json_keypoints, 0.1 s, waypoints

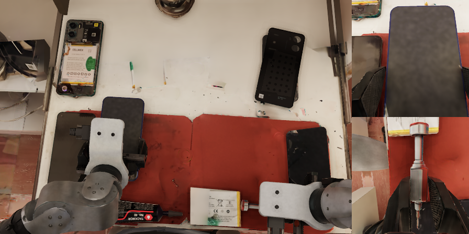R 144 -166 37, 2 38 -93, 100 -6 0, 17. L 252 106 35, 70 -1 -72, -2 -100 -1, 77. Camera 97 -1 676, 30 1 -95, 4 -100 0
{"right": {"points": [141.0, -211.7, 147.7, 125.3, -165.1, 36.7, 161.9, -167.3, 36.6]}, "left": {"points": [167.9, 107.1, 120.8, 250.7, 57.9, 34.4, 252.9, 154.6, 35.6]}}

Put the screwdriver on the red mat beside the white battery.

{"right": {"points": [129.4, -218.2, 141.8, 120.3, -172.8, 30.5, 143.1, -174.5, 30.3]}, "left": {"points": [159.3, 104.7, 117.1, 240.5, 59.9, 29.5, 243.5, 146.4, 30.8]}}
